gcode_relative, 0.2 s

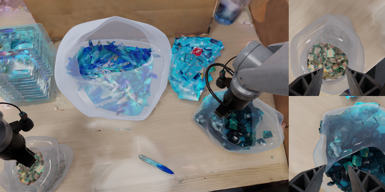R 371 -313 140, -1 0 -100, 52 -85 0, 29. L 307 279 175, 0 0 -100, -68 -73 0, 30. Camera 97 -15 843, 46 -7 -88, -14 -99 0

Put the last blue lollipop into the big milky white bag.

T1 G91 G1 X-0.2 Y1.5 Z2.1 A0.0 B-0.2 C0.2 S29.2
T2 G91 G1 X0.0 Y0.0 Z0.0 A0.0 B0.0 C0.0 S29.4
